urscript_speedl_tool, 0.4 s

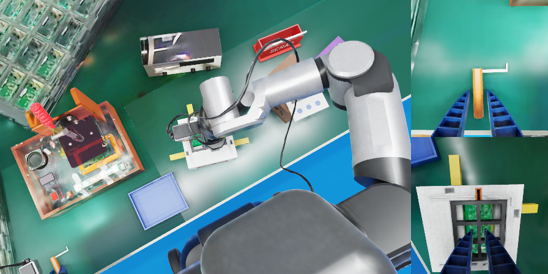R 7 979 166, -13 99 -3, -23 0 97, 18. L -442 1055 -238, -20 91 35, 86 0 50, 27. Camera 1071, 0 99 16, 100 0 0

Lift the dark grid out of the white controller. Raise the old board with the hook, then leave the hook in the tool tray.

speedl(in_tool([-0.001, 0.004, 0.000, -0.01, 0.00, 0.00]), a=5) # right
rq_move(255) # right
speedl(in_tool([-0.001, 0.000, 0.005, 0.00, 0.01, 0.00]), a=5) # left
rq_move(255) # left
